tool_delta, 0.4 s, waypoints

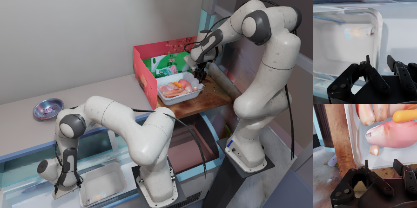R 284 830 1083, 2 100 1, -33 0 95, 61. L -515 1271 525, 20 98 9, -89 22 -39, 44. Camera 1422, 0 70 71, 100 0 0

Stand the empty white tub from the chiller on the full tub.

R466419388494482433526 L495511571501499500501
